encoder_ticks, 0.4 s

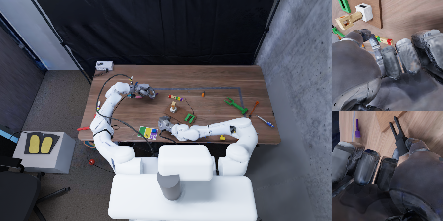R joints 2 -37 -107 -118 -86 -11 41, 437 64 34, 64 -27 -72, -43 -90 -5, 17, tips -48 -153 236, -46 -178 237, -25 -147 137, -3 -149 133, 15 -155 126. L joints 3 46 64 -58 -26 -9 -48, 602 148 139, -52 -61 -60, 81 -11 -58, 0, tips -61 164 219, -65 169 222, -35 153 129, -16 156 127, 5 164 120. Camera -160 41 1321, 48 2 -88, -1 -100 -2
2071,1629,834,704,1071,1922,2519,17,-48,-153,236,-46,-178,237,-25,-147,137,-3,-149,133,15,-155,126,2078,2567,2771,1387,1756,1940,1506,0,-61,164,219,-65,169,222,-35,153,129,-16,156,127,5,164,120

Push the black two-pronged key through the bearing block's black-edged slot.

2070,1629,834,704,1071,1922,2519,0,-48,-152,236,-46,-178,237,-25,-147,137,-3,-149,133,15,-155,126,2000,2434,2830,1465,1846,2008,1520,0,-61,164,219,-65,169,222,-35,153,129,-16,156,127,5,164,120
